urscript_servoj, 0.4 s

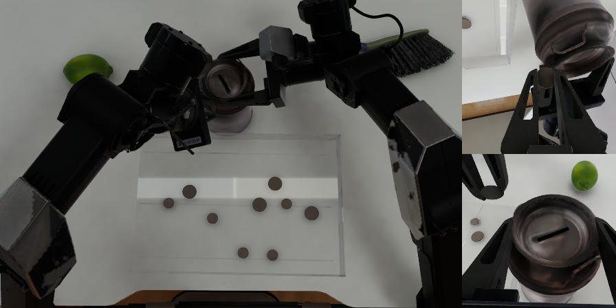R joints 24 134 -109 17 67 -41, 409 16 154, -9 96 -25, 99 10 1, 70. L joints -37 121 -129 67 -6 -138, 351 44 179, 31 -39 -87, 95 21 25, 17. Camera 103 1 876, 25 1 -97, 0 -100 -1
servoj([0.4158, 2.3360, -1.9075, 0.2929, 1.1660, -0.7194]) # right
rq_move(72) # right
servoj([-0.6490, 2.1070, -2.2585, 1.1681, -0.1006, -2.4104]) # left
rq_move(210) # left

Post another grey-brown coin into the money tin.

rq_move(100) # right
servoj([-0.5586, 2.1263, -2.2743, 1.0784, -0.2404, -2.6388]) # left
rq_move(251) # left
